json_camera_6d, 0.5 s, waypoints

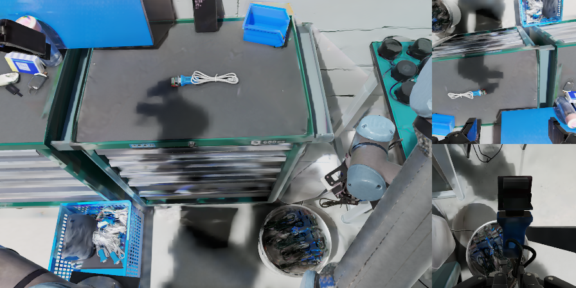R 390 167 910, 7 66 75, -19 74 -64, 14. L -299 -142 453, 10 -5 99, -99 -9 9, 88. Camera 751, -4 -44 -90
{"right": {"position": [0.390, 0.167, 0.910], "rotation": [0.980, 0.096, -0.174, -0.187, 0.743, -0.643], "gripper": 0.014}, "left": {"position": [-0.299, -0.142, 0.453], "rotation": [-0.086, 0.995, 0.057, -0.991, -0.091, 0.094], "gripper": 0.088}}

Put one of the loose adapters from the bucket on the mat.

{"right": {"position": [0.310, 0.143, 0.681], "rotation": [0.859, 0.034, -0.510, -0.259, 0.889, -0.378], "gripper": 0.000}, "left": {"position": [-0.299, -0.142, 0.453], "rotation": [-0.086, 0.995, 0.057, -0.991, -0.091, 0.094], "gripper": 0.088}}
